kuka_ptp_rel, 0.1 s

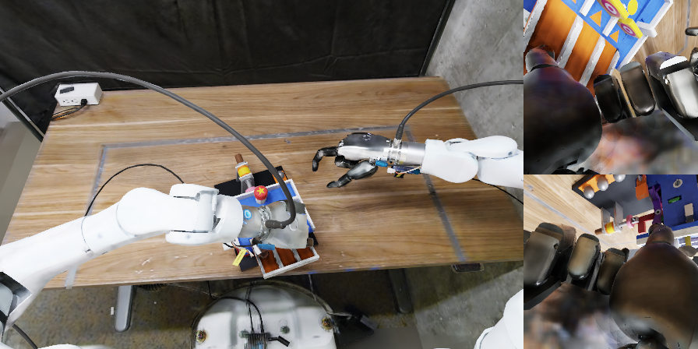R joints 20 -78 -103 -91 -9 50 -16, 466 -159 194, -15 62 -77, -80 -53 -27, 42, tips -21 -140 240, -20 -191 241, 3 -143 142, 23 -147 143, 40 -148 124. L joints 14 56 57 -146 39 -25 -45, 303 -33 193, 29 7 -95, 25 -97 1, 71, tips -52 128 234, -53 210 234, -19 151 138, 1 153 133, 18 163 120. Camera 34 36 875, 55 -5 -83, -10 -100 0

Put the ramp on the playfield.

R: GRIP(44.2)
L: PTP_REL {A1 -0.17, A2 0.01, A3 -0.12, A4 -0.17, A5 -0.14, A6 0.12, A7 -0.05}
L: GRIP(73.2)
